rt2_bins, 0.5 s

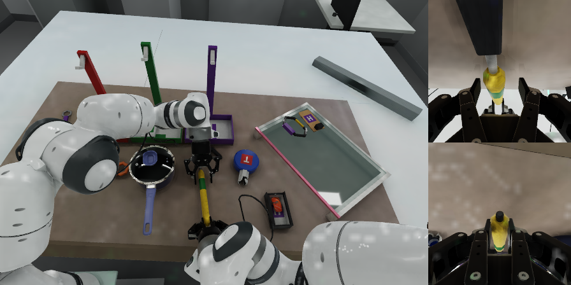R 227 -8 51, 64 11 -76, -17 99 0, 24. L 386 13 28, -75 -13 -65, 16 -99 1, 60. Camera 5 0 851, 57 -2 -82, 4 -100 5

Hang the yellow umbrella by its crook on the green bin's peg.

0 128 128 128 128 128 128 254 127 128 127 128 128 128 80
